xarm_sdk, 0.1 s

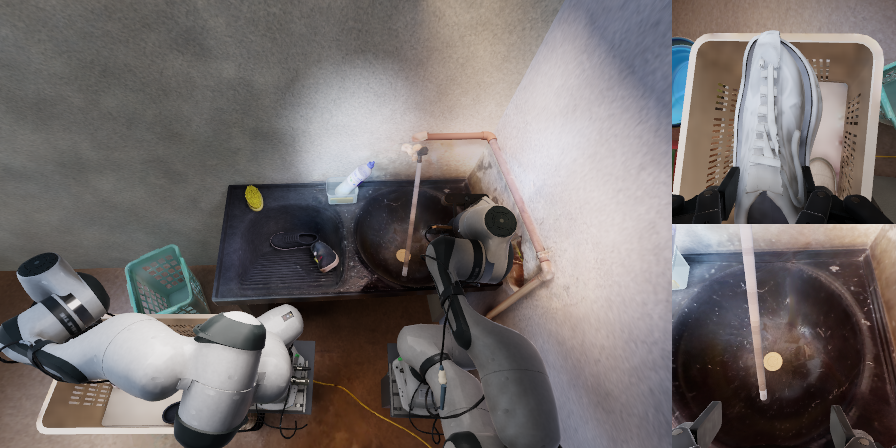R 348 -302 261, 46 0 -89, 0 -100 0, 89. L -4 718 214, -23 18 -96, 97 13 -21, 55. Camera -184 33 1157, 52 2 -85, 3 -100 0
right.set_servo_cartesian([347.6, -301.9, 260.9, 180.0, -27.2, -0.1])
right.set_gripper_position(848)
left.set_servo_cartesian([-3.5, 718.0, 213.9, -167.9, -11.9, 95.3])
left.set_gripper_position(524)

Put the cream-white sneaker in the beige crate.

right.set_gripper_position(849)
left.set_servo_cartesian([-44.9, 729.2, 211.1, -169.0, -15.0, 102.4])
left.set_gripper_position(147)
